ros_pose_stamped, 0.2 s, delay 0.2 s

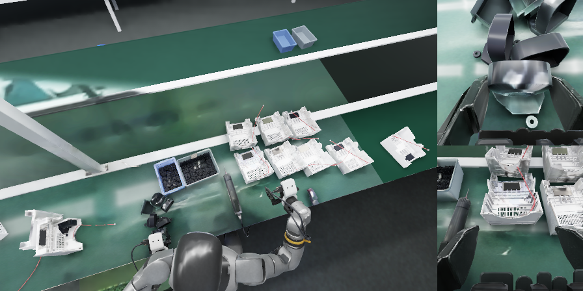R 299 -266 173, 71 34 -61, 40 -92 -4, 82. L 87 218 37, 73 33 -60, 35 -93 -8, 57. Camera 67 -24 1031, 42 1 -91, 7 -100 2
right_pose: {position: {x: 0.2989, y: -0.2663, z: 0.1732}, orientation: {x: -0.881, y: -0.177, z: -0.426, w: 0.106}}
right_gripper: {position: 0.0818}
left_pose: {position: {x: 0.0867, y: 0.2180, z: 0.0374}, orientation: {x: -0.883, y: -0.142, z: -0.431, w: 0.116}}
left_gripper: {position: 0.0575}

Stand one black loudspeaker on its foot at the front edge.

left_pose: {position: {x: 0.0793, y: 0.2108, z: 0.0334}, orientation: {x: -0.889, y: -0.148, z: -0.420, w: 0.106}}
left_gripper: {position: 0.0174}
